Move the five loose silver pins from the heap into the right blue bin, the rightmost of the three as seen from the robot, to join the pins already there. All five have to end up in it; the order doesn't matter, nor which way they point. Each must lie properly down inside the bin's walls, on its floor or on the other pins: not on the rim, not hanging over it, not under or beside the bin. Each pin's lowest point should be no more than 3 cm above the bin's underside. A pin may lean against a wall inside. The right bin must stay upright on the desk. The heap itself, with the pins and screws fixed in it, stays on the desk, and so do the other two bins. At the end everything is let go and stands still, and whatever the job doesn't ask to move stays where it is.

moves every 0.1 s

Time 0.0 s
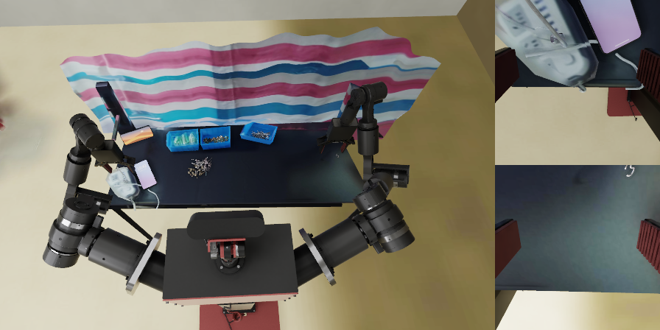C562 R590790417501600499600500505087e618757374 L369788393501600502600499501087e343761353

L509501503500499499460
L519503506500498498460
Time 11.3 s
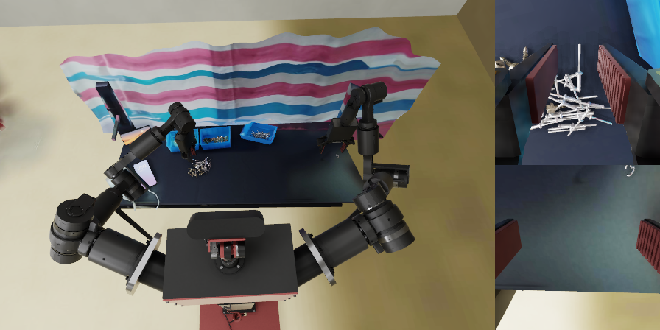C562 R590790417501600499600500505087e618757374 L434817425500600500532500595029e379752373

L501503500500500500477
L501505500500500500485
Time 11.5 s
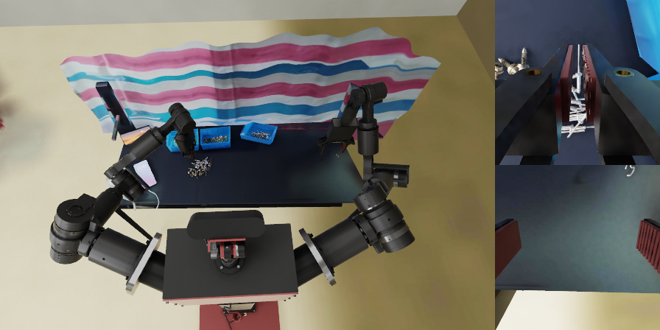C562 R590790417501600499600500505087e618757374 L434817425500600500532500595007e379752373

L502506500
L502507499
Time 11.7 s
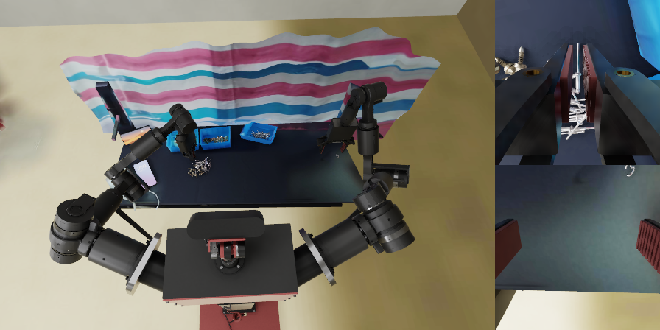C562 R590790417501600499600500505087e618757374 L434818425500600500532499595008e379752373

L502507499
L501506499
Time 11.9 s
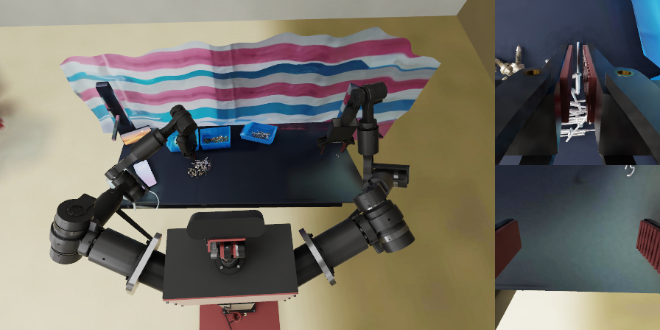C562 R590790417501600499600500505087e618757374 L435820425500600500532499595008e380753372

L501505500
L501503500
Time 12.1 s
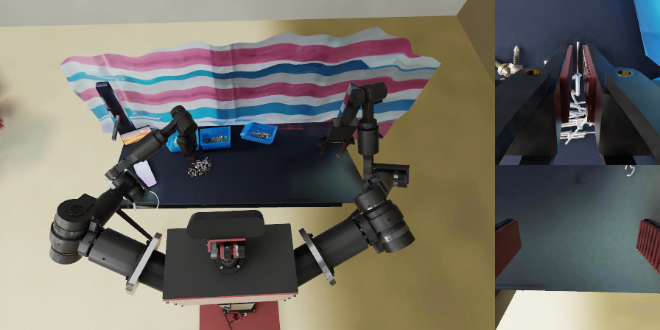C562 R590790417501600499600500505087e618757374 L435821425500600500532499595008e380753372

L501502500
hold
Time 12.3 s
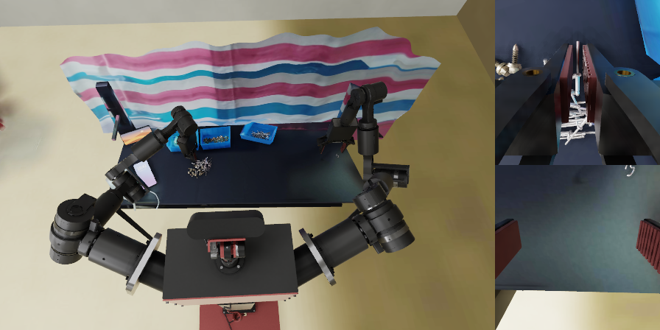C562 R590790417501600499600500505087e618757374 L435821425500600500532499595008e380753372

hold
hold
hold
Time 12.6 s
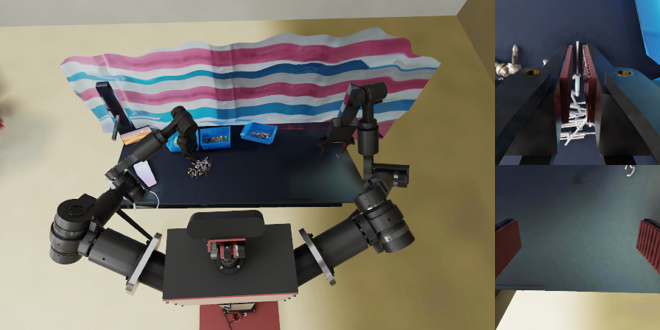C562 R590790417501600499600500505087e618757374 L435821425500600500532500595008e380753372

L499500500500500500495
L500500500500500500495
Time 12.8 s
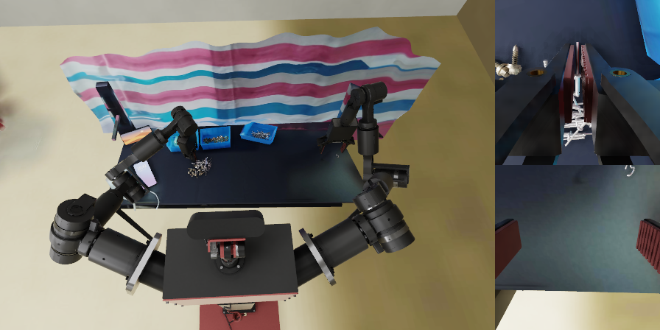C562 R590790417501600499600500505087e618757374 L435821425500600500532500595005e380753372

L500500500500500500495
hold
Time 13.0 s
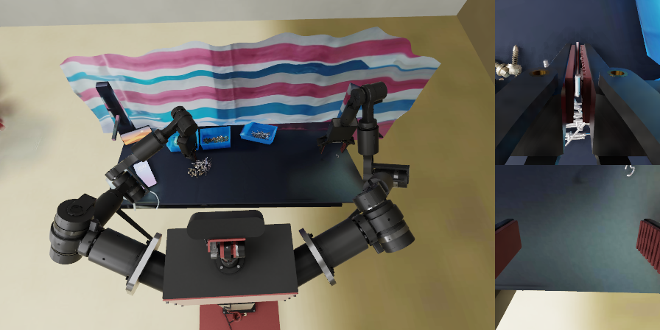C562 R590790417501600499600500505087e618757374 L435821425500600500532500595004e380753372

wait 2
L500498500500500500506
L500496500
L500492500
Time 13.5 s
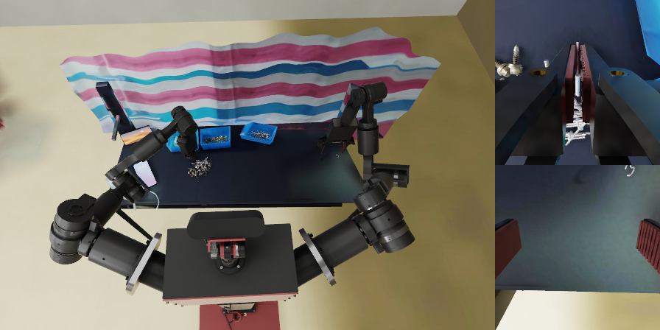C562 R590790417501600499600500505087e618757374 L435820425500600500532500595004e380753372

L500489500
L500489500
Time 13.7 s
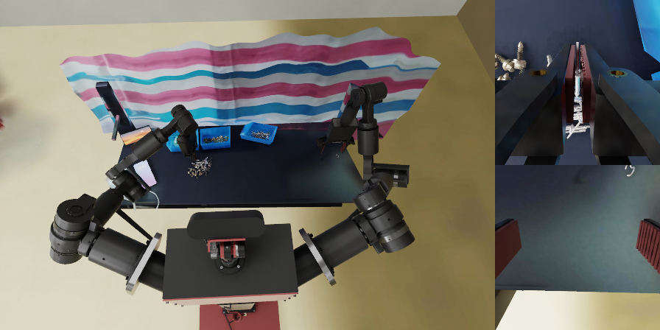C562 R590790417501600499600500505087e618757374 L435819425500600500532500595004e380753373

L500490500
L500494500
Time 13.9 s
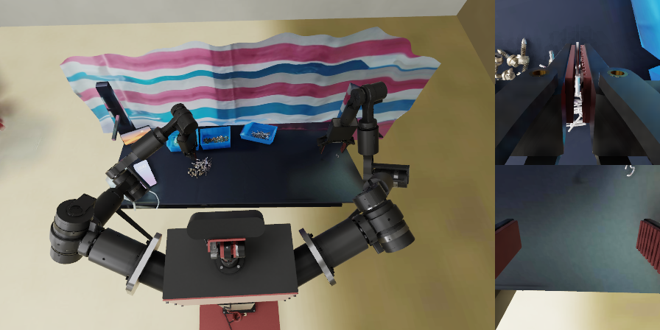C562 R590790417501600499600500505087e618757374 L436817425500600500532500595004e381752373

hold
hold
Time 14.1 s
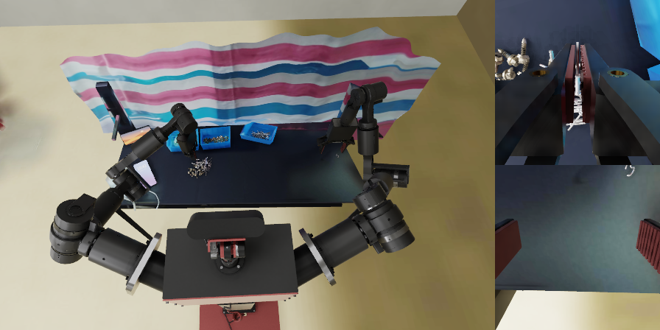C562 R590790417501600499600500505087e618757374 L436816425500600500533500595004e381752373

hold
L505492502502504501500
L510485504504508501500
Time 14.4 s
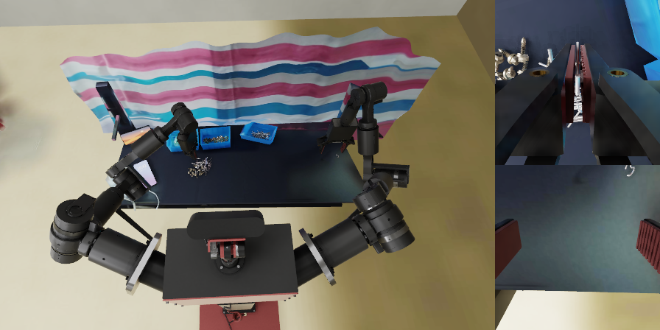C562 R590790417501600499600500505087e618757374 L437814425500600502536498593004e381751374

L529480512508516501500
L545478519512522502500
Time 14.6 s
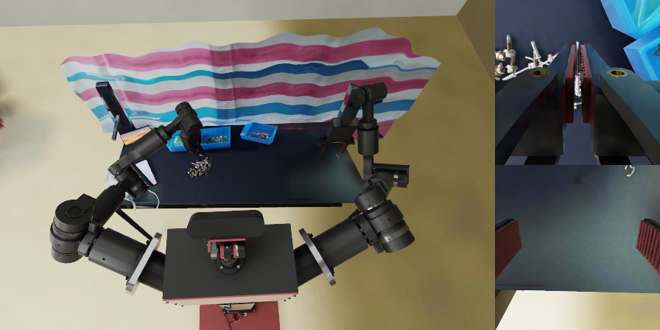C562 R590790417501600499600500505087e618757374 L440811428499600507544495589004e383749375

L553480521513523502500
L554485521513524502500
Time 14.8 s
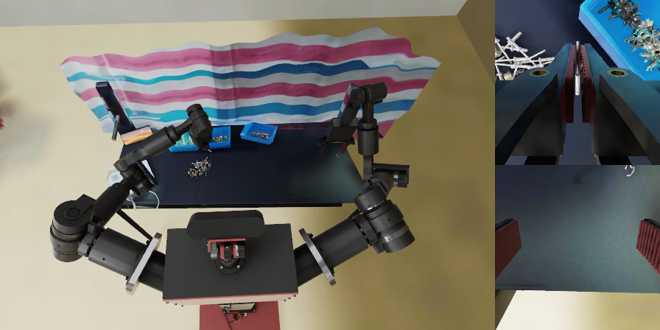C562 R590790417501600499600500505087e618757374 L451807433499599516560488579004e390745377

L555488522513524502500
L555490522513523502500
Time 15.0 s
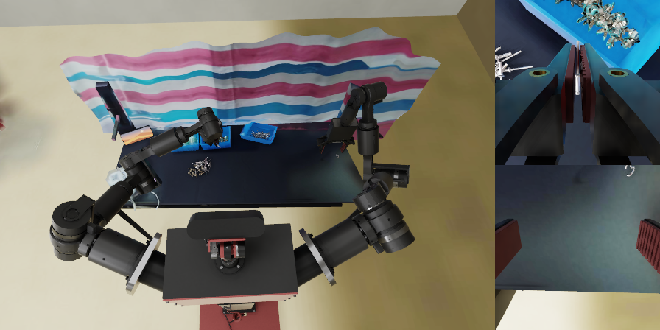C562 R590790417501600499600500505087e618757374 L465804439502596528577481561004e397741378

L555491522513523502500
L556493522513523503500
